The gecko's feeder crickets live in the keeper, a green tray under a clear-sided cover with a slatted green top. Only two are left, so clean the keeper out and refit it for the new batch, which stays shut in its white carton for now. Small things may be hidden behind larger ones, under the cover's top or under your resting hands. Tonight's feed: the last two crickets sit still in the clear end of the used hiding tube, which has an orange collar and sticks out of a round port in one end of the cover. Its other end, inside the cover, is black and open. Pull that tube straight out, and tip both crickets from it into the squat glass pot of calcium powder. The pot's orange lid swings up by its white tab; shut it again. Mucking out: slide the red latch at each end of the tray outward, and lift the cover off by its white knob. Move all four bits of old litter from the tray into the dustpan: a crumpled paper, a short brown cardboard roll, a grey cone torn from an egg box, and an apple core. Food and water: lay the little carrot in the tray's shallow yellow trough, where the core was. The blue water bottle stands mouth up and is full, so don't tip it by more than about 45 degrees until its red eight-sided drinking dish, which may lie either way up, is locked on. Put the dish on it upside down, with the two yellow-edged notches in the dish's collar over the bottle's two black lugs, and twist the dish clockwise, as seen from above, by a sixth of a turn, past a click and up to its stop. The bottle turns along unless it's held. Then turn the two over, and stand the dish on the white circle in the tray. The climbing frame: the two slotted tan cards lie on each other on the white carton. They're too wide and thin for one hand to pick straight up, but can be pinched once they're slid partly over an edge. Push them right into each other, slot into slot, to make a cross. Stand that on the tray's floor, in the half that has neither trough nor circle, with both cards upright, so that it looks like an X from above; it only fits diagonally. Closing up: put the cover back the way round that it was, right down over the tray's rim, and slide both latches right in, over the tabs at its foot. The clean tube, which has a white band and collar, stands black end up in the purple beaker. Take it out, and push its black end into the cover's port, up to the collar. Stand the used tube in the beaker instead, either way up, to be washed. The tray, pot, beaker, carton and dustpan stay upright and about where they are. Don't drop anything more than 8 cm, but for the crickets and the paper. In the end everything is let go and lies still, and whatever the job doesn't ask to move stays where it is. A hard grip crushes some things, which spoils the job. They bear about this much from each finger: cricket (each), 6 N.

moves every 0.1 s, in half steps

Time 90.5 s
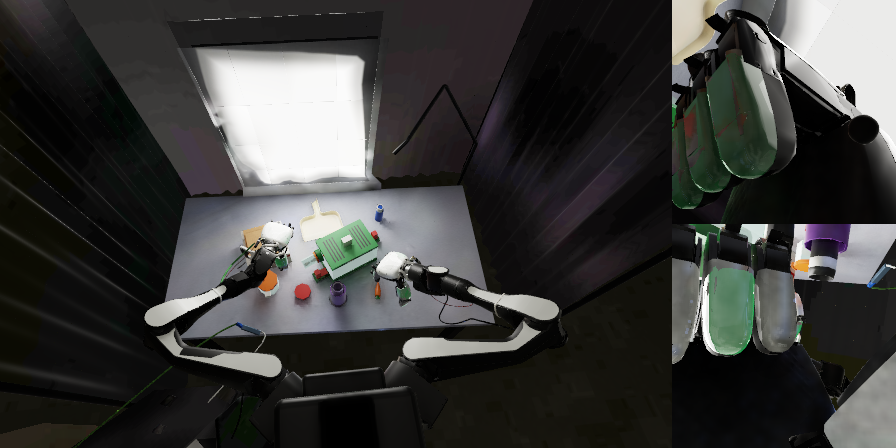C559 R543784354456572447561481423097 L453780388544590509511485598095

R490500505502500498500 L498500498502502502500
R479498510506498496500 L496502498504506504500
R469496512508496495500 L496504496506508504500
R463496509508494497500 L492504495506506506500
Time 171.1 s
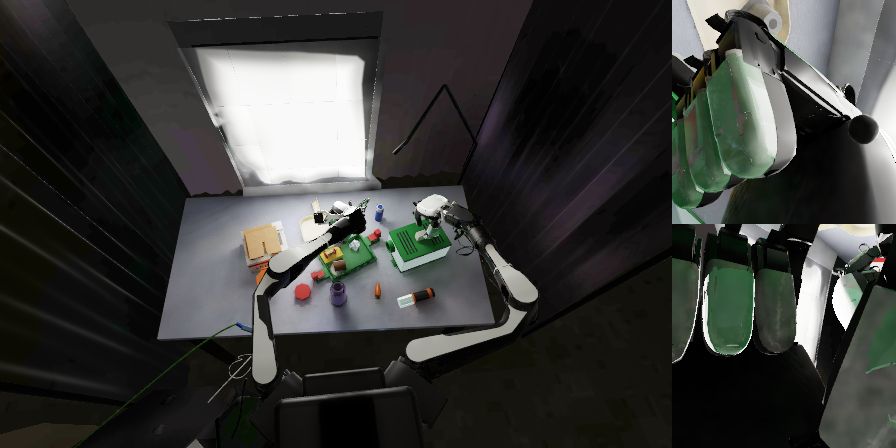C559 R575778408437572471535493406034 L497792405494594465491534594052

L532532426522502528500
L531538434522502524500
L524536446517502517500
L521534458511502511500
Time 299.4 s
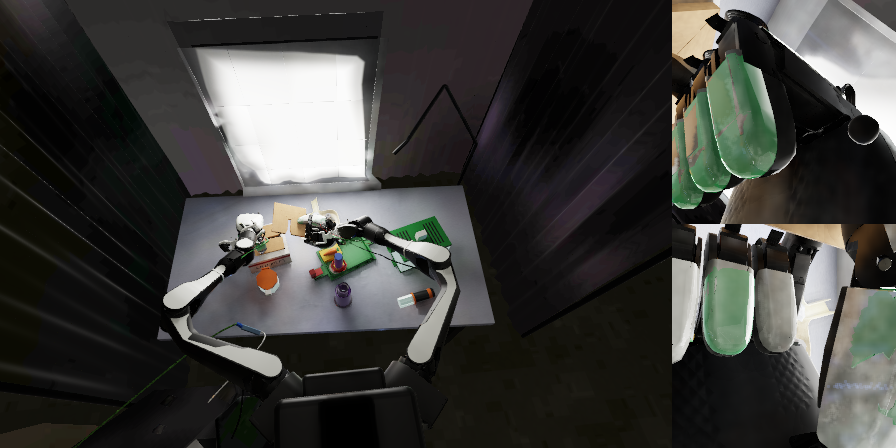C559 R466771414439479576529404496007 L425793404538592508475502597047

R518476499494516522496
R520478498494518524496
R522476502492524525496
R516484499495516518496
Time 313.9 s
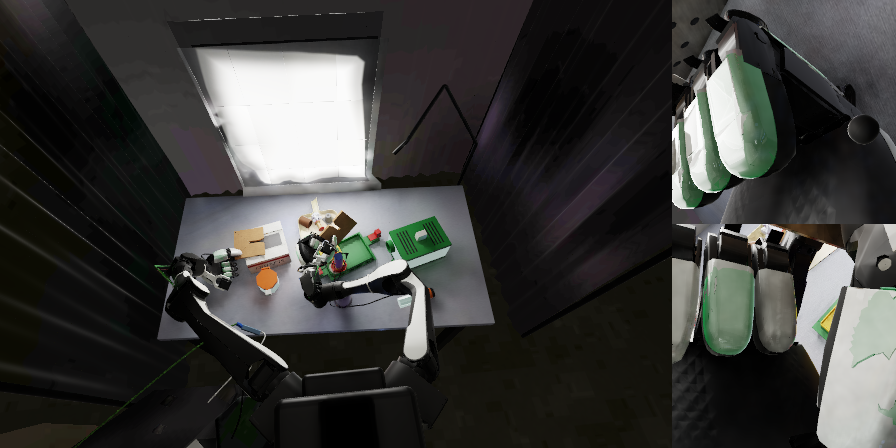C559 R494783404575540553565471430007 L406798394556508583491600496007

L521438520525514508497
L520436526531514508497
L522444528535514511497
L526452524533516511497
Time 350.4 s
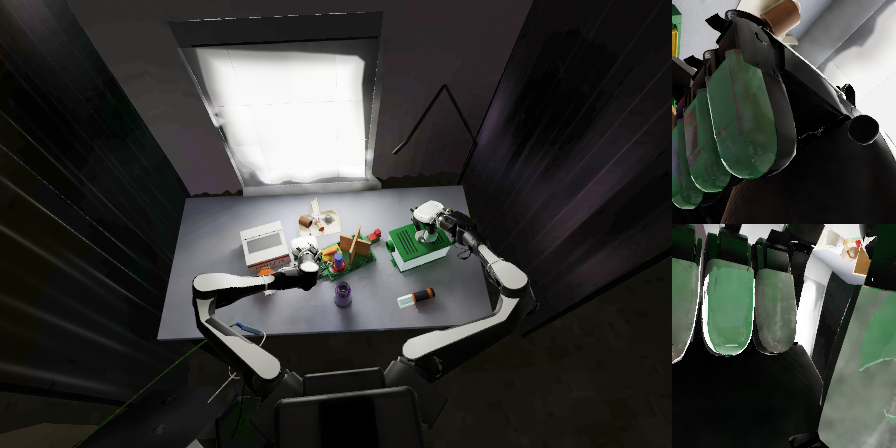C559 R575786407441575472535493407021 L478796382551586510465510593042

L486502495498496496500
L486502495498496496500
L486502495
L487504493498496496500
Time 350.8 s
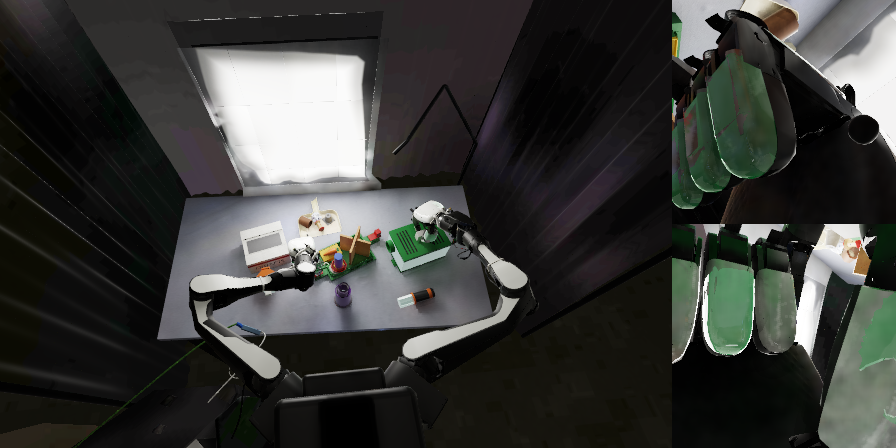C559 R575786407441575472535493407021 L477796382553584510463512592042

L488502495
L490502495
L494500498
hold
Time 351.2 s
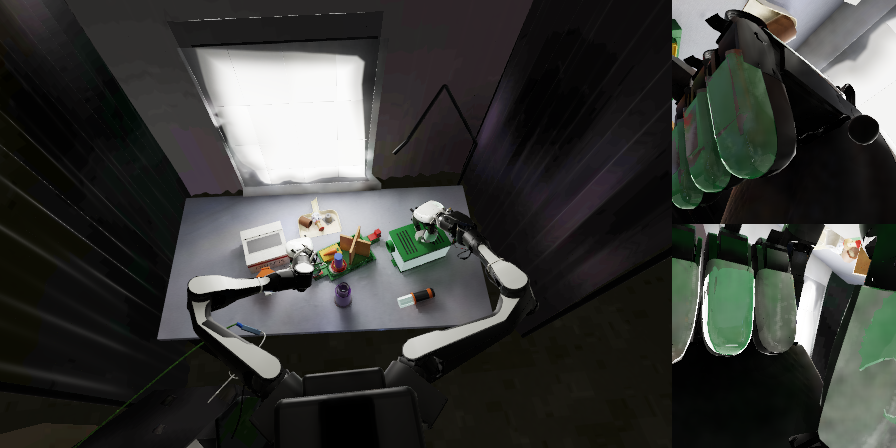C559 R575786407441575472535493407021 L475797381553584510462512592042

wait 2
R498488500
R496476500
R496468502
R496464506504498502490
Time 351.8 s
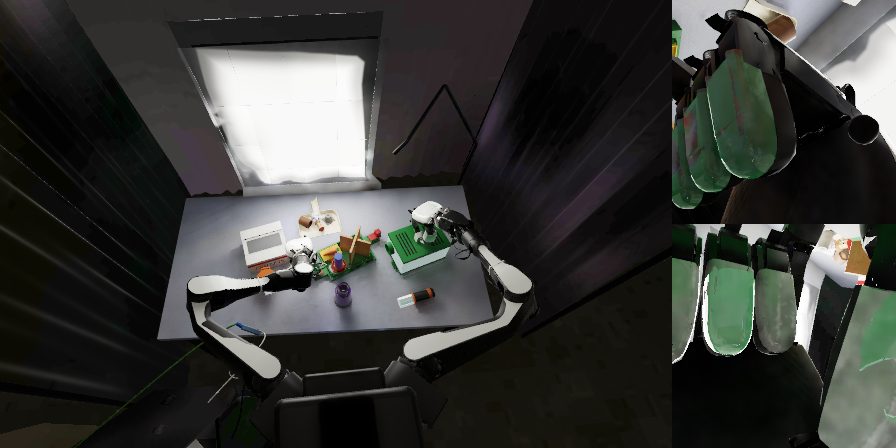C559 R573785406442575469537490408021 L475797381553584510462513592043

R495458508506500504490
R501456508506500502490
R501456508
R499464508
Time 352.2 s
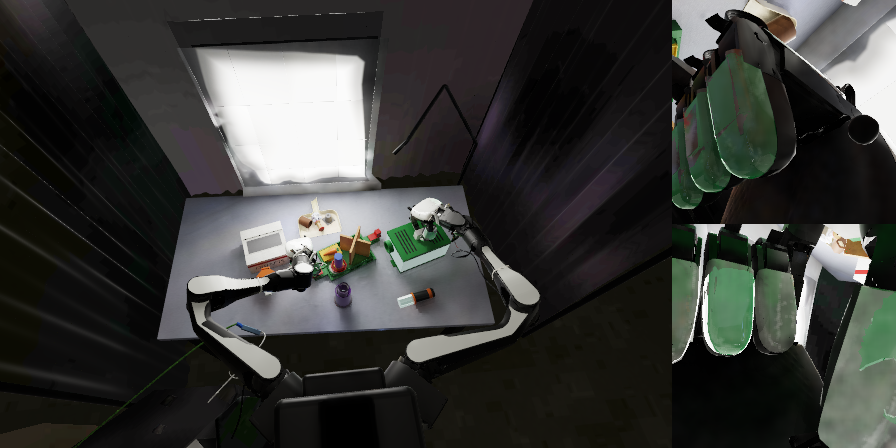C559 R572779405443575468538490408021 L475797381553584510462513592043

R495464508506502502490
R494462506
R494458506506500504490
R491462507506500504490
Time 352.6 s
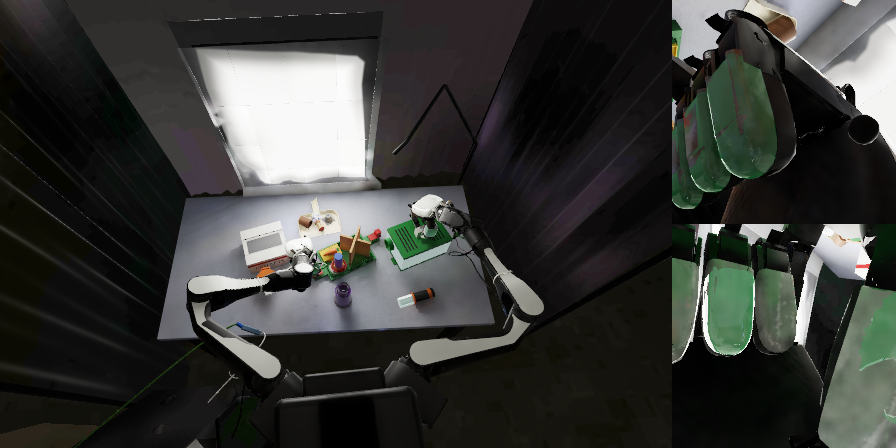C559 R572774405443576468538490408021 L475797381553584510462513592043

R489462507504502504490
R487462507
R483460507506500504490
R481460507506500504490
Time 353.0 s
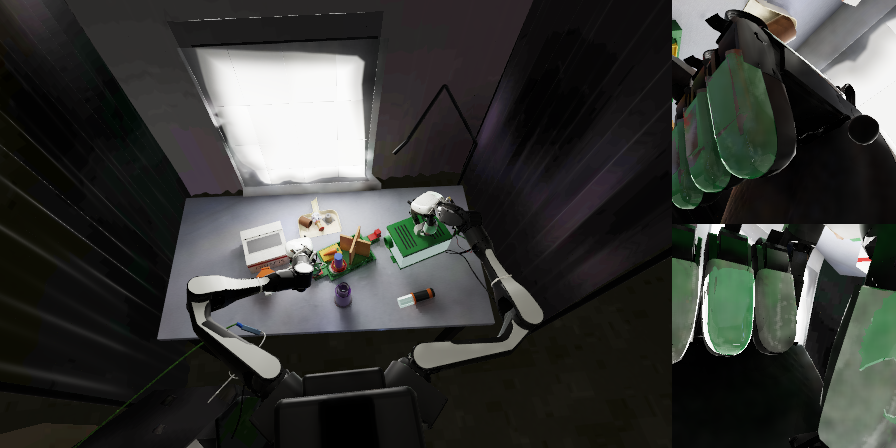C559 R571769405444576468538490408021 L475797381553584510462513592043

R484466505504502504490
R479468506504502504490
R473468506506500504490
R470466504506498504490
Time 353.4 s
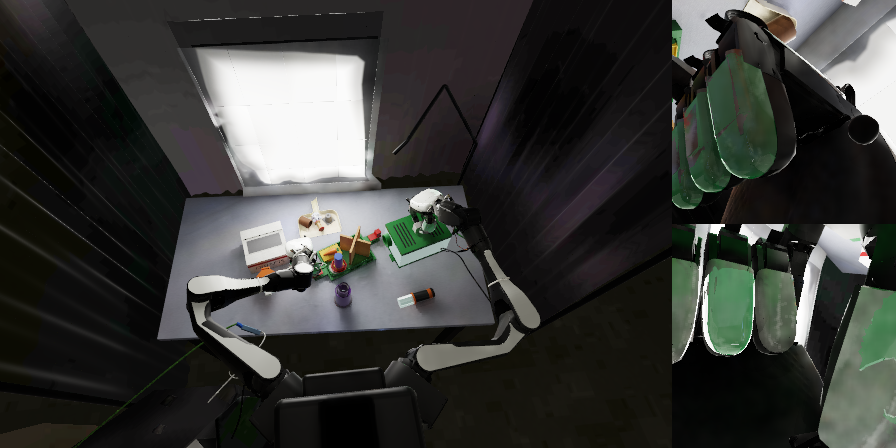C559 R569765404444576469537489408021 L475797381553584510462513592043

R466466503504498506490
R466466503504498506490
R465466505506498504490
R469470506506498504490
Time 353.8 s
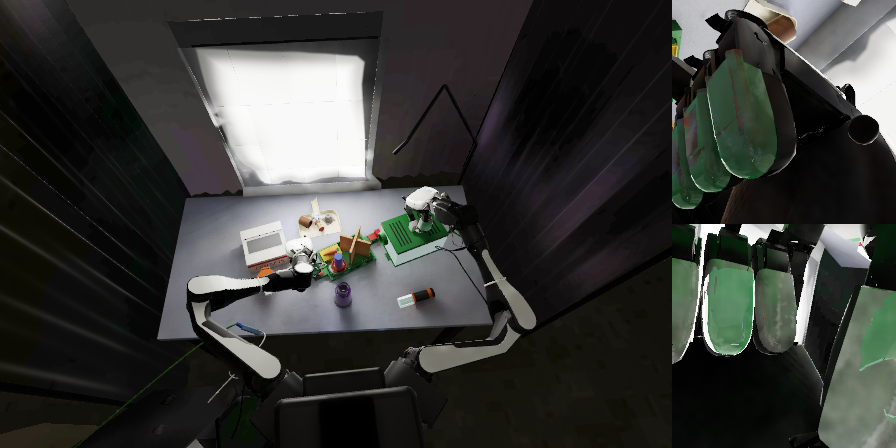C559 R565761403443576468537489408021 L475797381553584510462513592043

R467472505504498504490
R463474505
R461472505506498502490
R458472505506496504490
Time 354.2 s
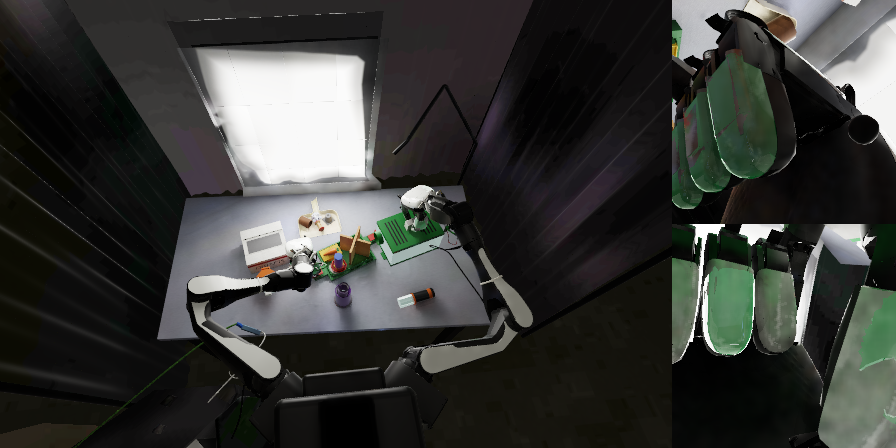C559 R560758403443576468537489408021 L475797381553584510462513592043

R458472503506496504490
R460472503506498504490
R461472505506498502490
R471476506506498502490
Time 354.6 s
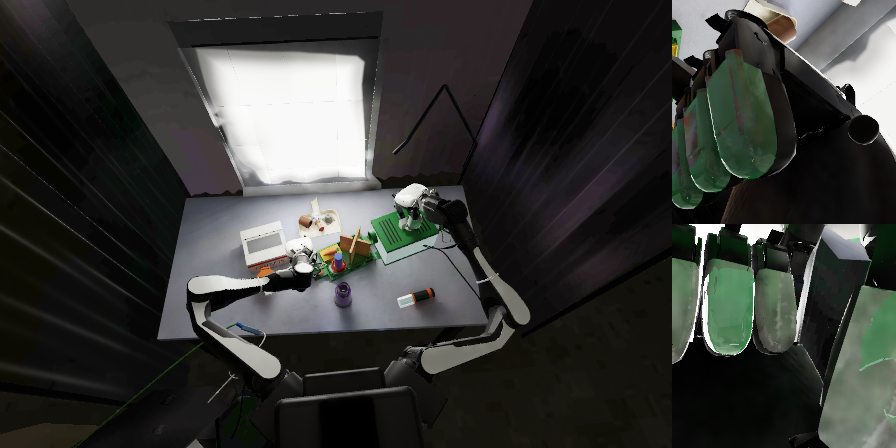C559 R555755402443576468538490408021 L475797381553584510462513592043

R467480505504498502490
R463484505504498504490
R458484503506496504490
R456484503506496504490
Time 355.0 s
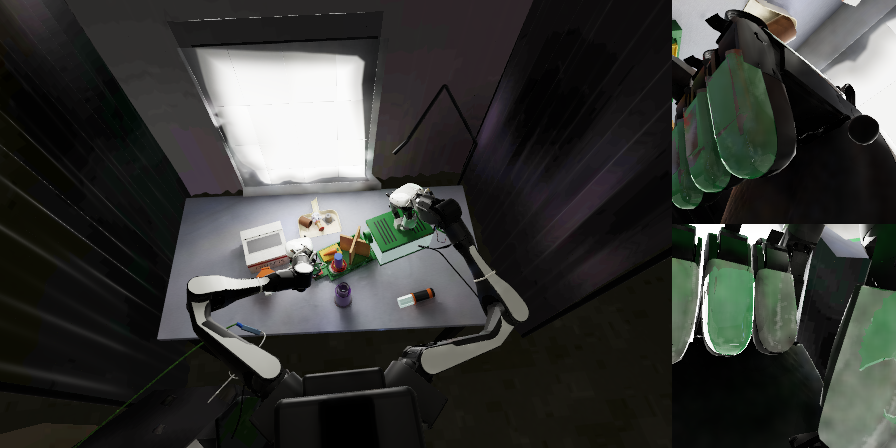C559 R551754402443576468538489408021 L475797381553584510462513592043

R456484505506496502490
R456484505506496502490
R456484505506496502490
R461484505506496504490
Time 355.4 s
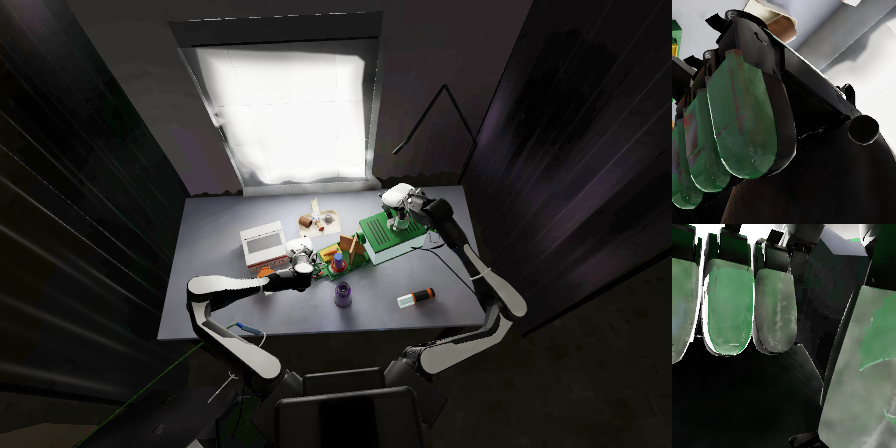C559 R545753401444576467539489409021 L475797381553584510462513592043

R461486507506496504490
R461486507504498504490
R457486507504498504490
R453486506506496502490
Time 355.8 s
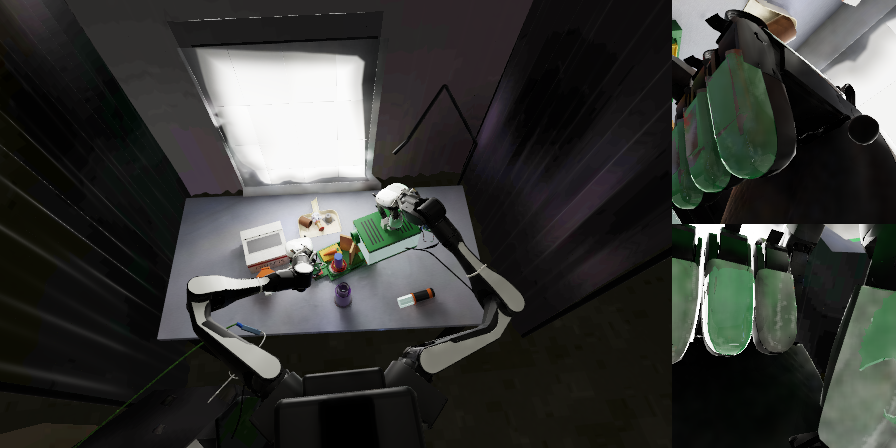C559 R540753401444576467539489409021 L475797381553584510462513592043

R454486504506494502490
R454486504506494504490
R455486507504496504490
R459486507506496504490
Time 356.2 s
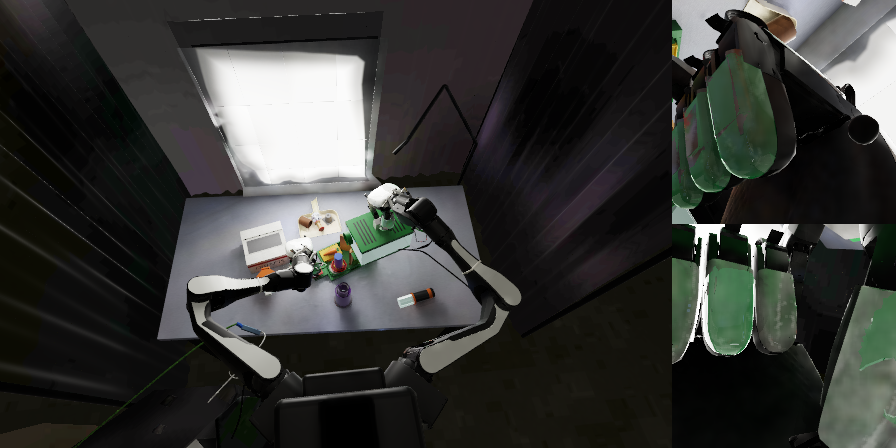C559 R533753401444576466541489409021 L475797381553584510462513592043

R459486507506496502490
R459488507504498504490
R455488507504496504490
R455488507504496504490
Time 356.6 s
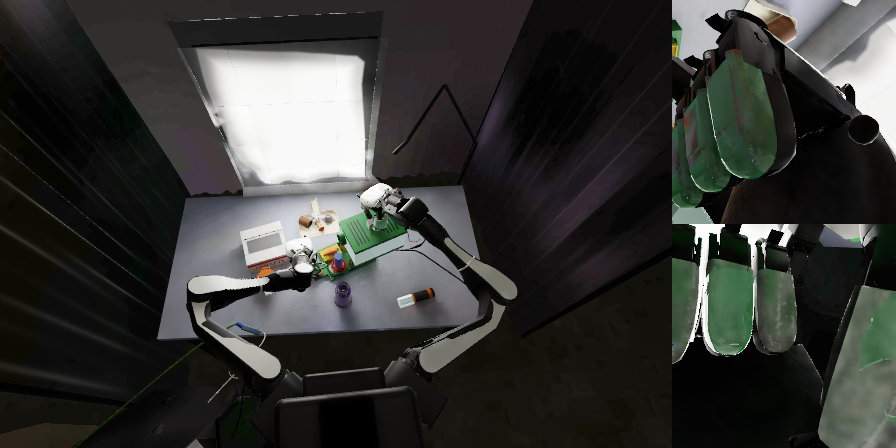C559 R528753401445576465542489410021 L475797381553584510462513592043

R455488509506496504490
R457488511506496504490
R457488509506496504490
R461486509506498504490
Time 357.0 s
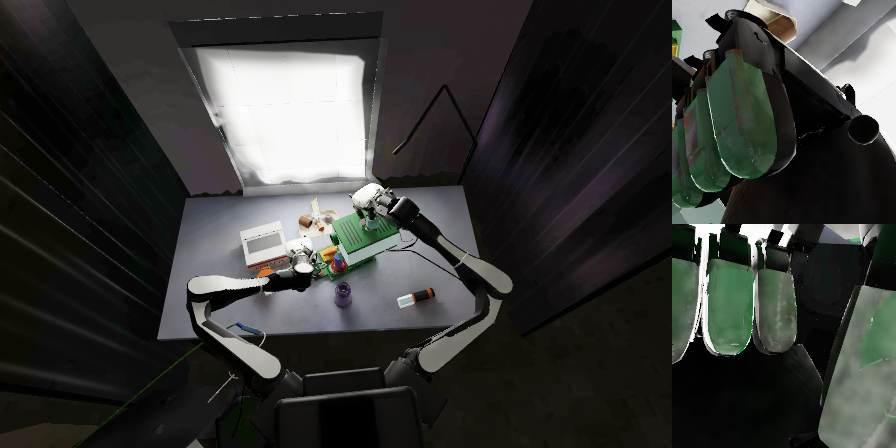C559 R522753401445576465543490410021 L475797381553584510462513592043

R461486509506496502490
R459488509504496504490
R455488507504496504490
R455488507504496504490
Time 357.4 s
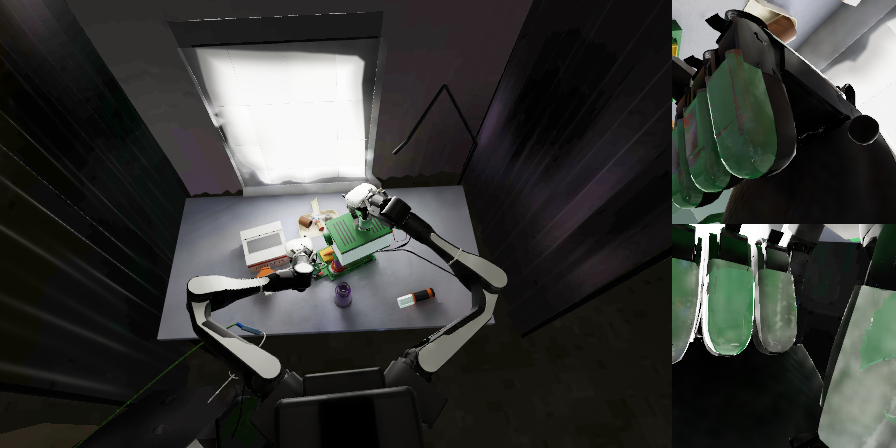C559 R516753401445576465543489411021 L475797381553584510462513592043

R455488509506496504490
R455488509506496504490
R457488509506496504490
R457486507504496504490
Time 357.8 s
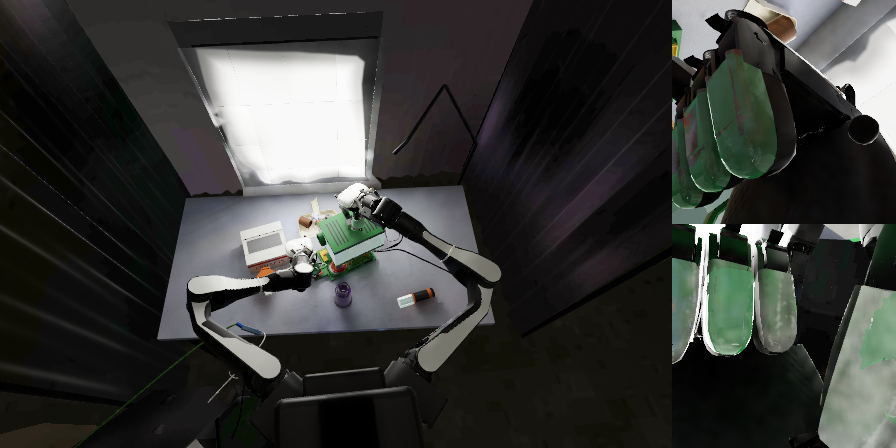C559 R510754401446576464544490411021 L475797381553584510462513592043

R469498506504498504490
R481510507504498504490
R492520505
R494512506
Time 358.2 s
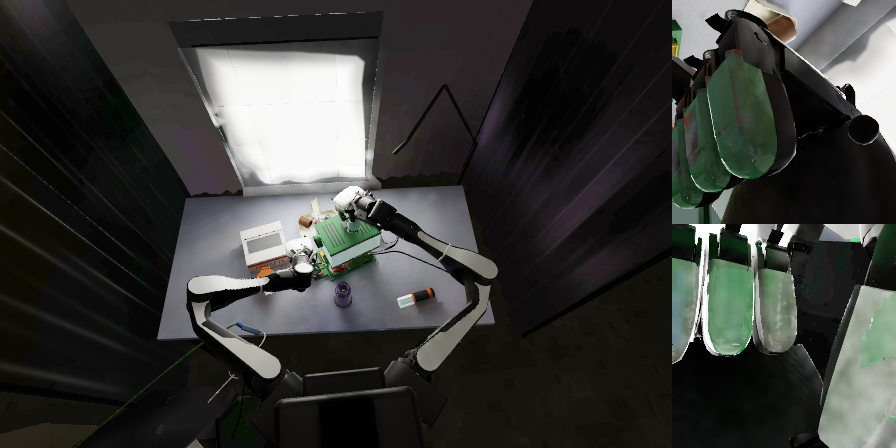C559 R508757401446576464545490411021 L475797381553584510462513592043

R494510506504500504490
R493512508506500504490
R494518506506498504490
R494514506
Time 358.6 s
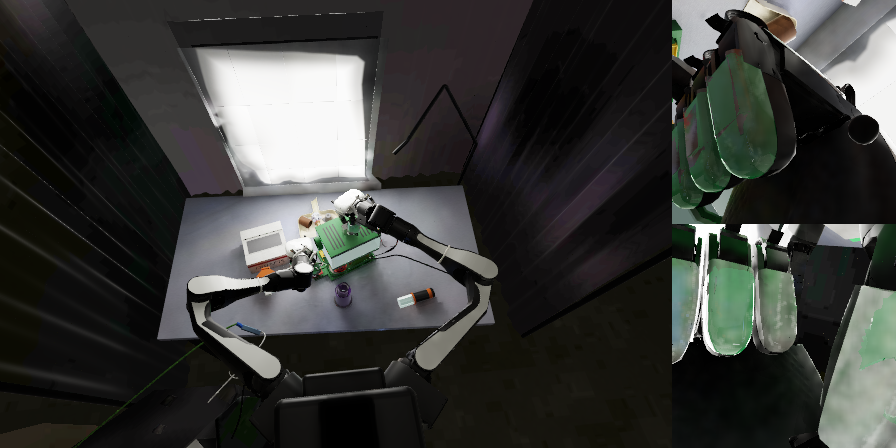C559 R508762402446576465545490411021 L475797381553584510462513592043

R494514506
R493514508
R493518508
R493516508
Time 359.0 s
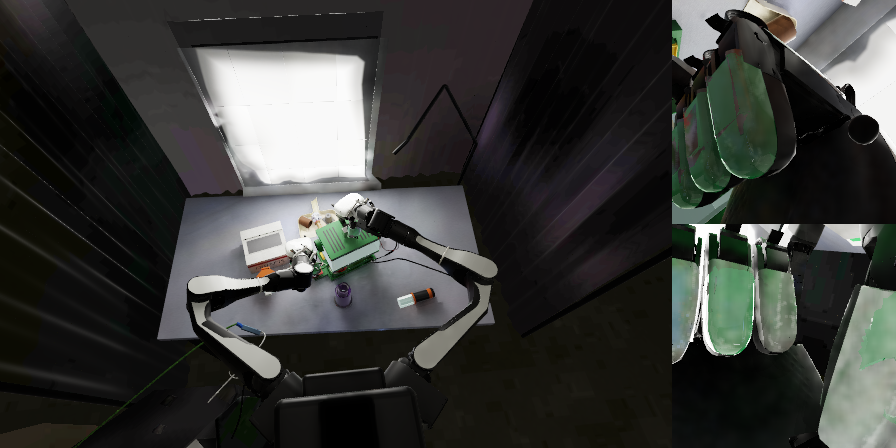C559 R508767402446576465545491411021 L475797381553584510462513592043

R493514508
R493510508
R493508508
R493506508
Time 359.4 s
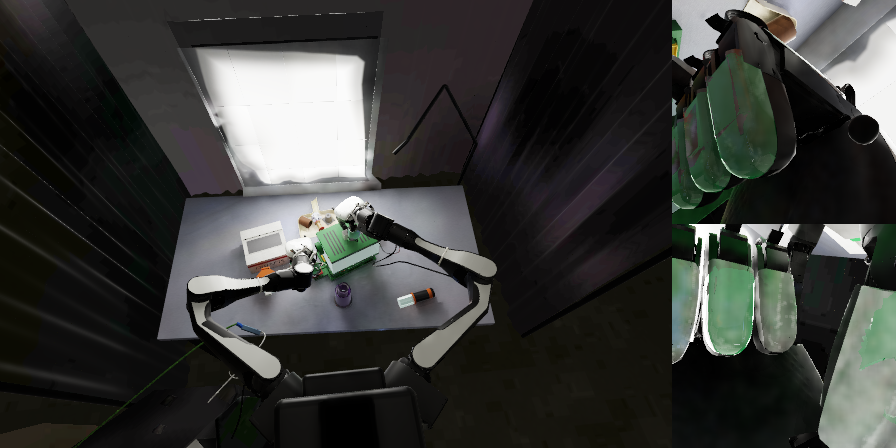C559 R508772401446576464545491411021 L475797381553584510462513592043

R491504507
R491502507
R491498507
R491498507
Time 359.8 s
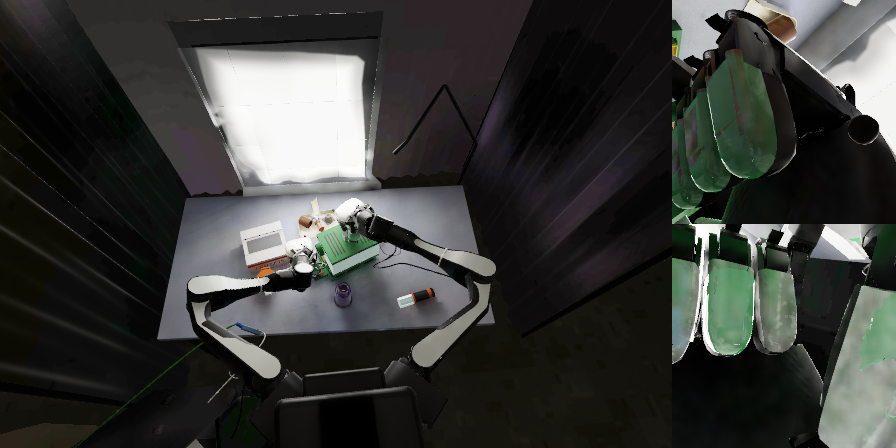C559 R508774401446576465545491411021 L475797381553584510462513592043

R491498507
R491498507
R491498507
R491498507
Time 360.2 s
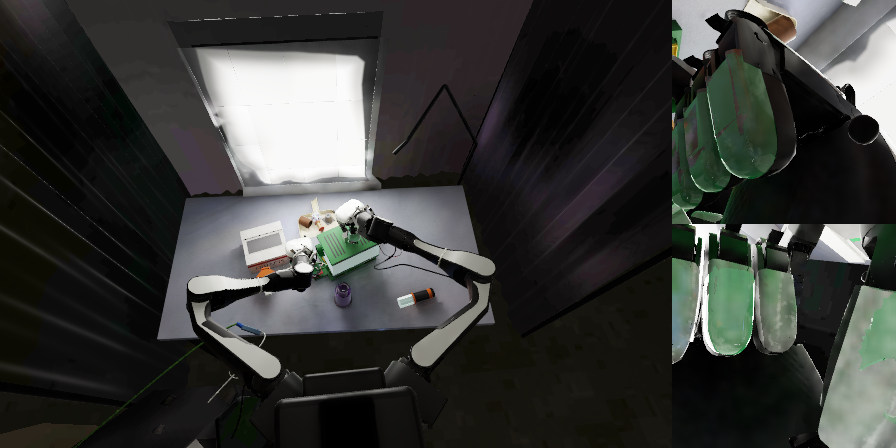C559 R508776402446576465545491411021 L475797381553584510462513592043

R491498507
R492498505
R492498505
R492498505
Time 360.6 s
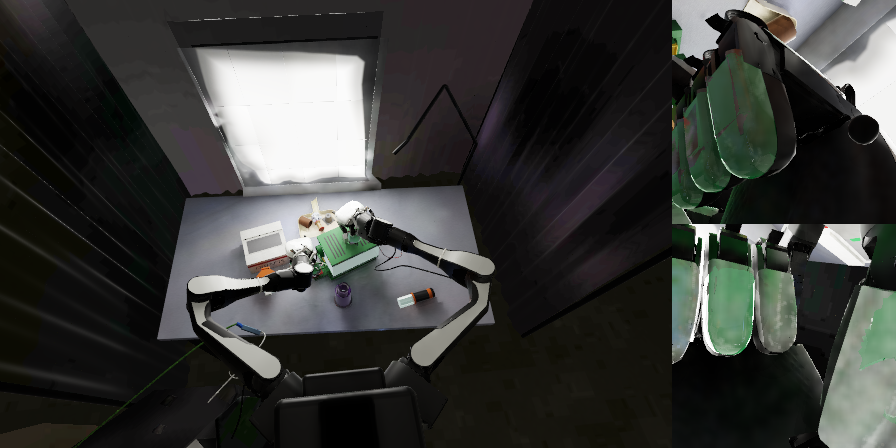C559 R508778401446576465545491411021 L475797381553584510462513592043

R492498505
R491496507
R491494507
R491492507
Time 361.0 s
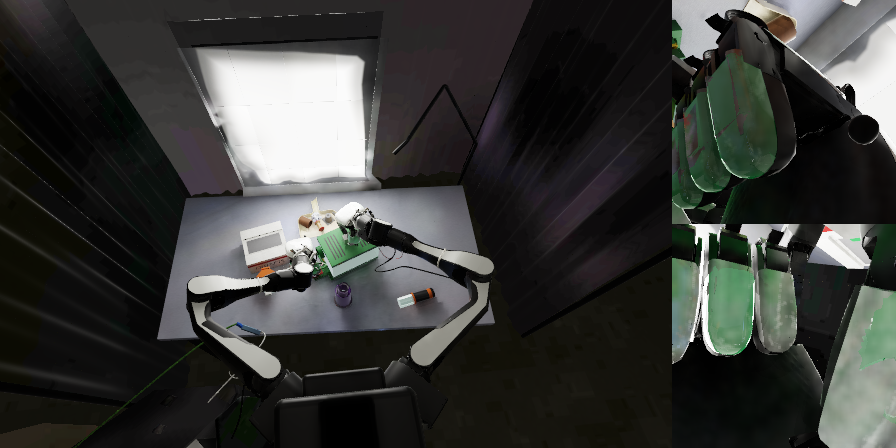C559 R508779401446576465545491411021 L475797381553584510462513592043

R491490507
R491488507
R491486507
R491486507
R491488507
R494488506
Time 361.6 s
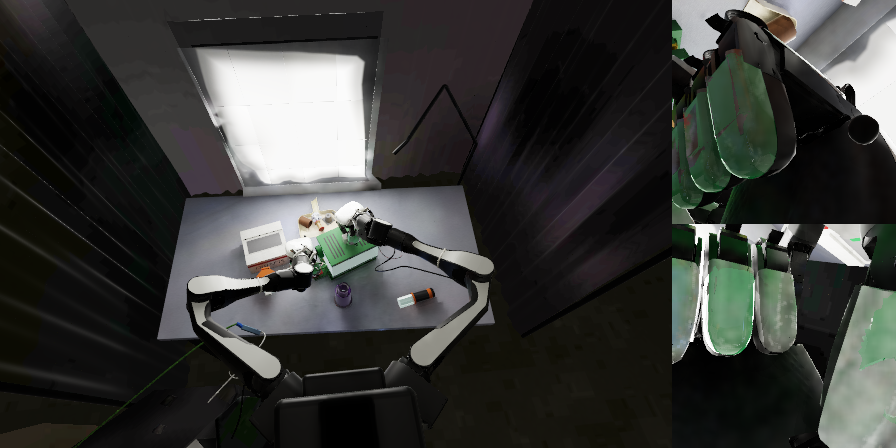C559 R508779402445576465545492411021 L475797381553584510462513592043

R496492504
R498496502
hold
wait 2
R498504498
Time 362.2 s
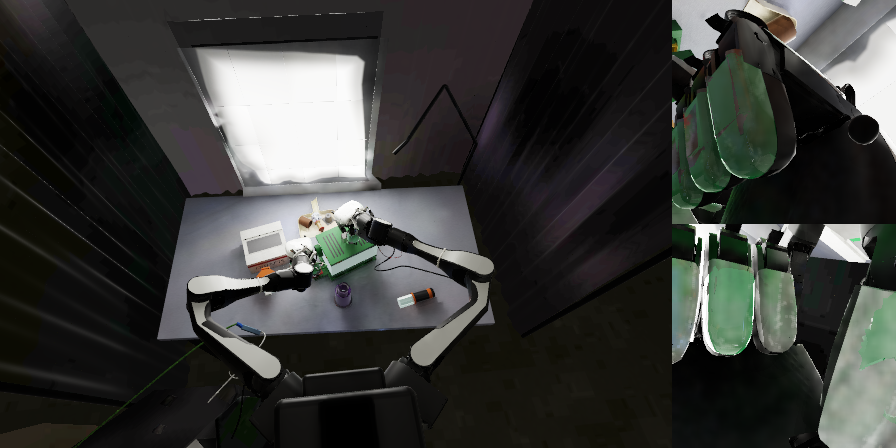C559 R507778402445576465545493411021 L475797381553584510462513592043

R496506498
R496510496
R496512496498498500490
R498510496
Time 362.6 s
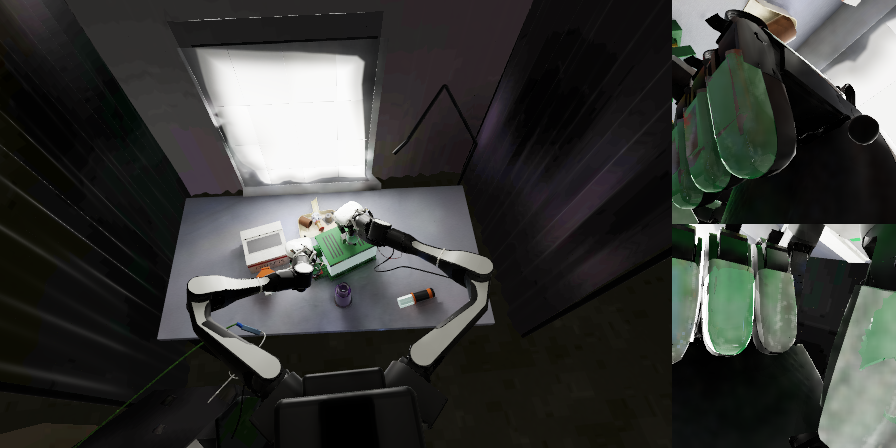C559 R506779402444575465546493411021 L475797381553584510462513592043

R498510496
R500510498
R502512500
R502514500
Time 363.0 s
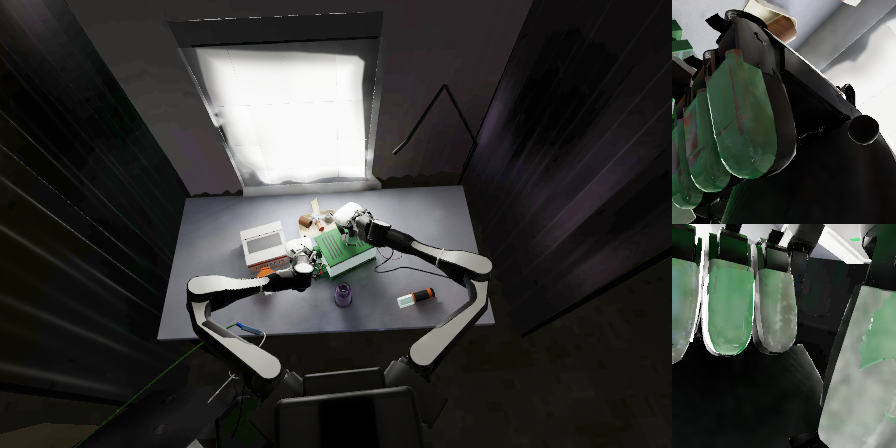C559 R506781402444575465546493411021 L475797381553584510462513592043

R502510498
R500510498
R500512498
R500514498
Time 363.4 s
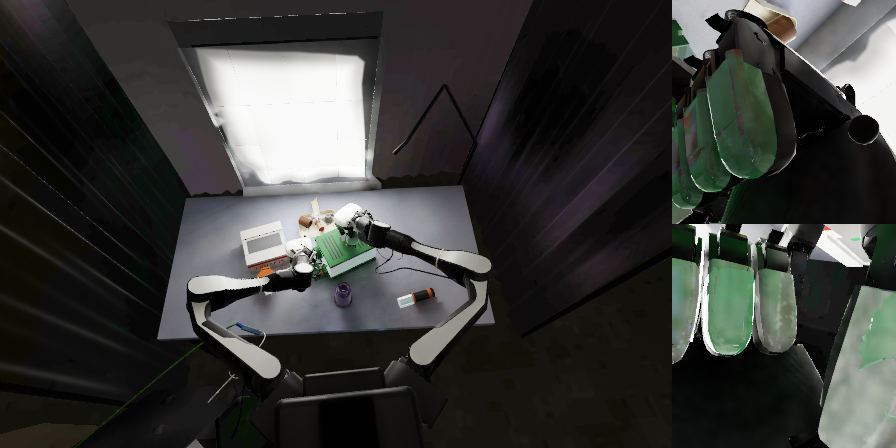C559 R506782402444575465546493411021 L475797381553584510462513592043

R500514498
R500510498
R502506498
R502506498
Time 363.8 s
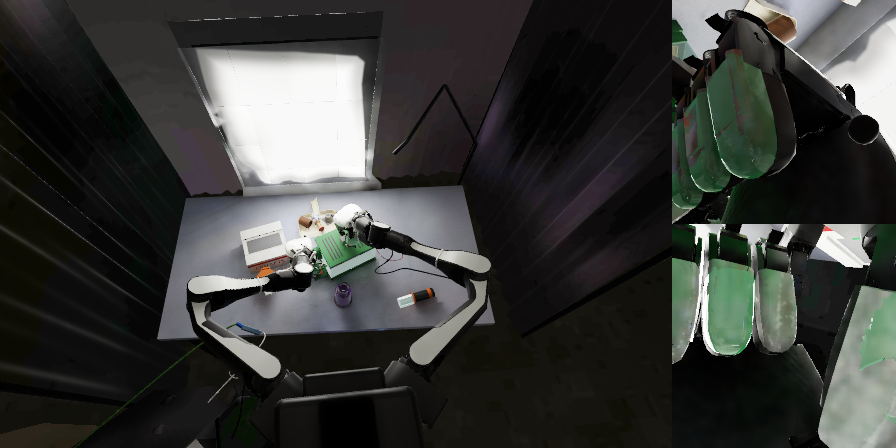C559 R506783402444575465546493411021 L475797381553584510462513592043

R502506498
R502506498
R502506498
R502506498
R500504498
hold
R500502500500500498522 L494506496510496497500
R500502500500500498522 L487514491520492496500
R508494503498500498518 L483518483516494499500
R519486508498502498511 L485516483508496501500
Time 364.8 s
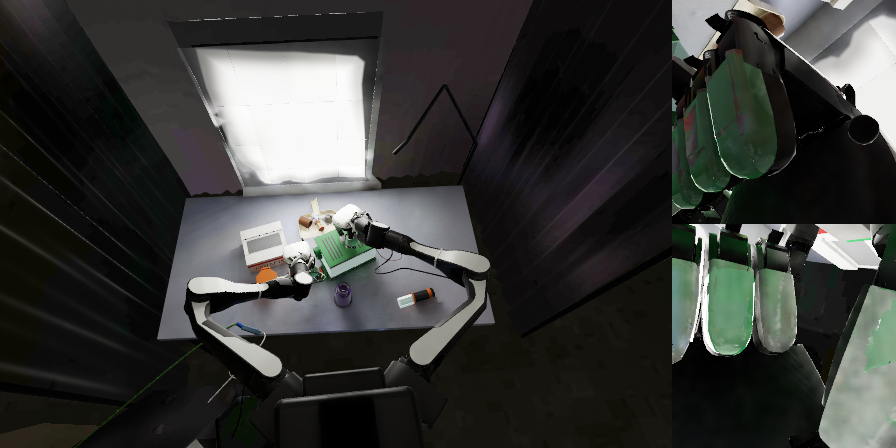C559 R506783401445575464548492412031 L474798380556580521459505591043

R525478512498504500508 L493510487506498498500
R529476516500504500506 L494506494508498499500
R531476516498506500505 L494508494508498499500
R531476516498506498505 L495510492508498499500
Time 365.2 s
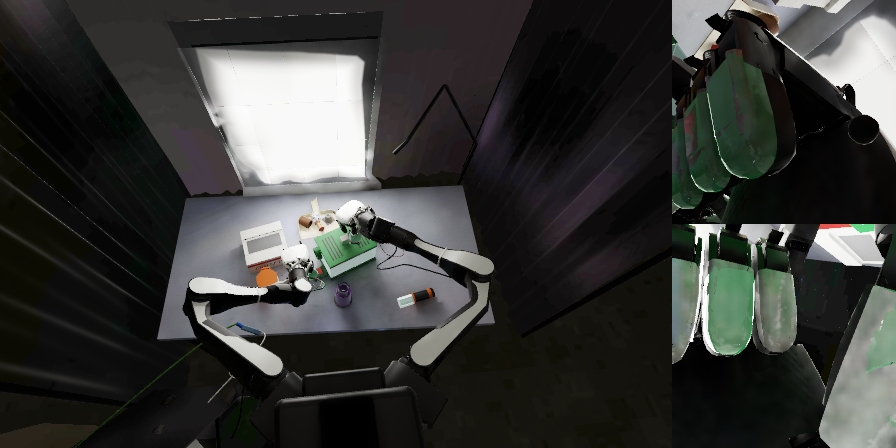C559 R509779404446576463547492412033 L473799379557578527457500590043

R523482512498506500505 L497508492
R523492512498504500507 L499506492504500500500
R529498512498502498507 L500504494506498498500
R535500517498502498506 L498504494508498499500
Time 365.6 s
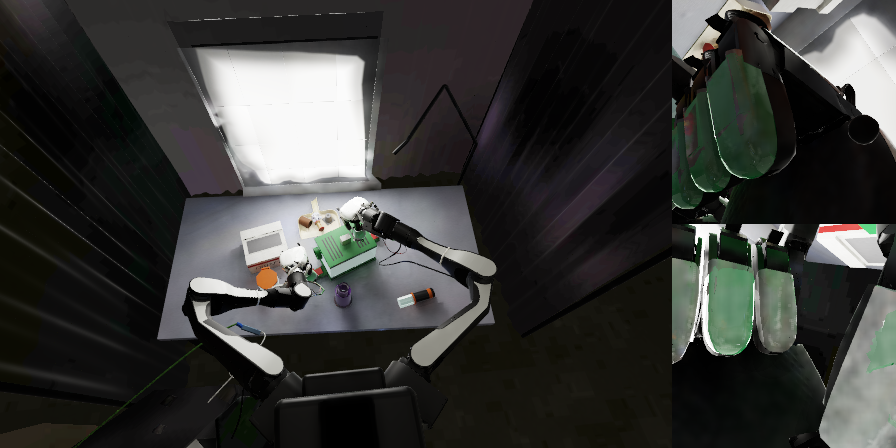C559 R513778406447576463547490412035 L472800379557576531456496590043

R537498517498504500505 L499508492508498499500
R537498517496504500505 L501508490508498499500
R537498517496504500505 L501510490506500498500
R531498514498504500505 L503508490504500498500
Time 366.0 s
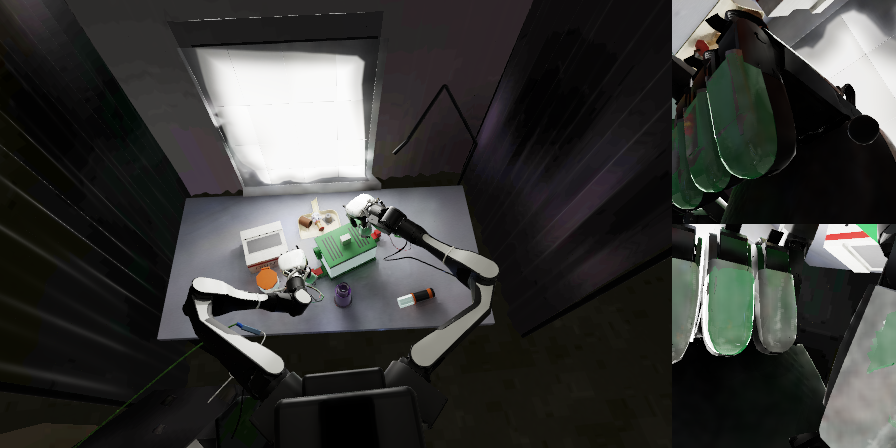C559 R518778409447576462547489412035 L471801378558573536454492589043

R529504514498504500508 L500506494
R529510514498502498508 L502502496
R529514516498502498507 L504500498
R531518516496502498506 L504500498
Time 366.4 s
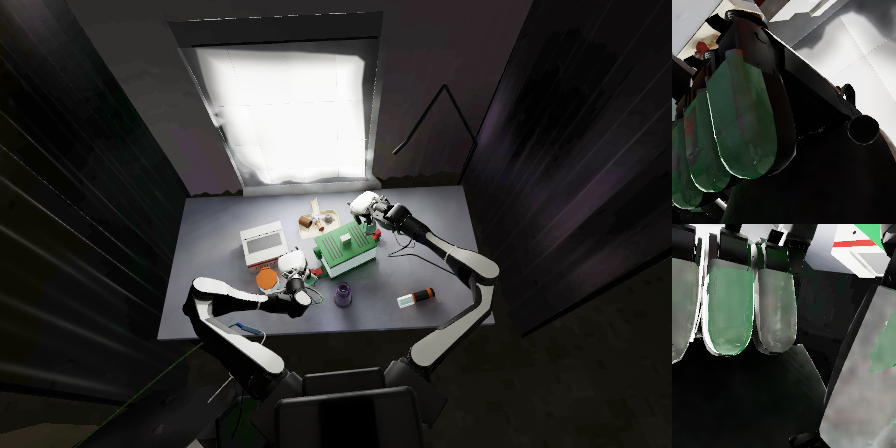C559 R523779412448577462547488412038 L471801377557573537454492588043

R531518514496502500505 L504500500
R529516514496502500505
R527516514496502498505
R521512512496502498505
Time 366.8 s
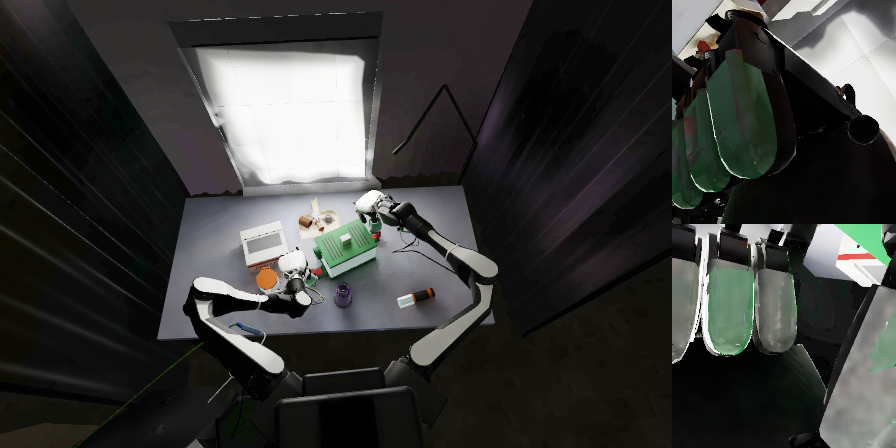C559 R527782415449577461547487413038 L472801377558573537454492589043

R517516511498502498506
R517522511498502498506
R519526512496502498506
R519526514496502498505
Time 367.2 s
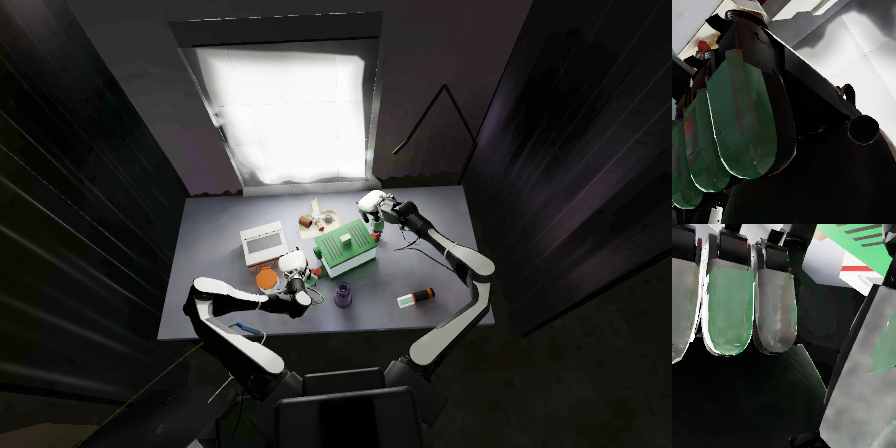C559 R530785417450577461547486413040 L472801377558573537454492589043

R519524516496502498505
R517524513496502498505
R515524513496502498505
R513522511496502498505
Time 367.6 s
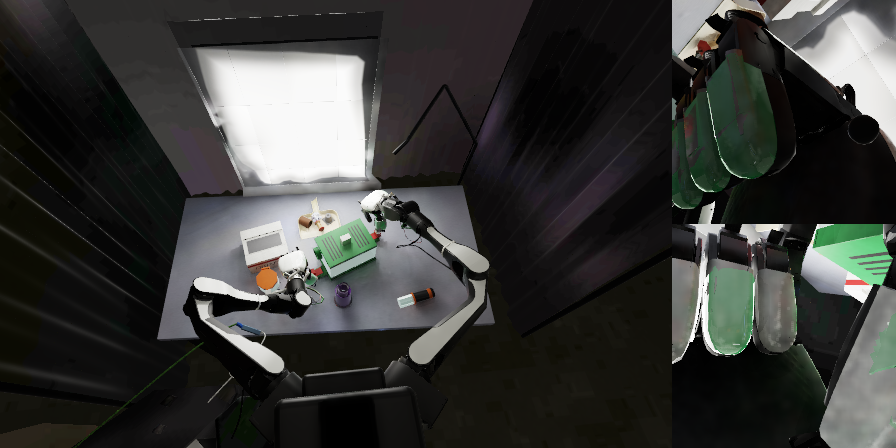C559 R533790420451577460546484413040 L472801377558573537454492589043

R511522507496502498505
R510522505
R508522503496500498500
R506520502
